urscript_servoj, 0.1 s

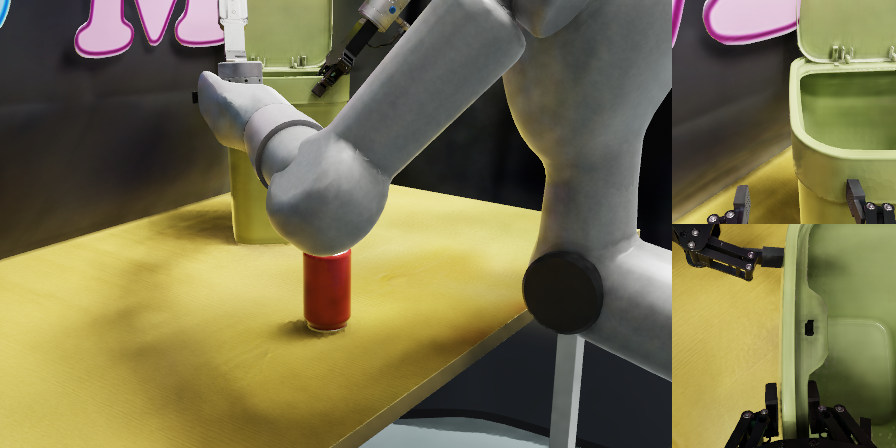R joints 95 54 -97 -98 86 46 9, 523 -113 274, 42 49 -76, 77 -64 1, 19. L joints -36 25 41 -85 -40 17 -8, 613 13 265, 74 -65 -16, -66 -75 1, 70. Camera -390 1042 484, 58 -76 -29, -80 -60 0
servoj([1.6611, 0.9416, -1.6894, -1.7086, 1.4981, 0.8044, 0.1559]) # right
rq_move(185) # right
servoj([-0.6208, 0.4370, 0.7130, -1.4896, -0.6943, 0.3025, -0.1412]) # left
rq_move(2) # left

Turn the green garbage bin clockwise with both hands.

servoj([1.6159, 0.8799, -1.6296, -1.7482, 1.7440, 0.8245, -0.1855]) # right
rq_move(200) # right
servoj([-0.7000, 0.4158, 0.7244, -1.3670, -0.6936, 0.2924, -0.2342]) # left
rq_move(0) # left
